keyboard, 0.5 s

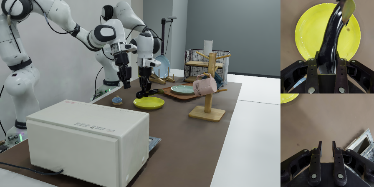R -68 370 1309, 20 91 -36, 44 -41 -80, 27. L 27 470 1486, 0 100 0, 34 0 -94, 38. Camera 537, 0 30 95, 100 0 0

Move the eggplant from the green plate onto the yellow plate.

R> x1 L> d1 f36 x38
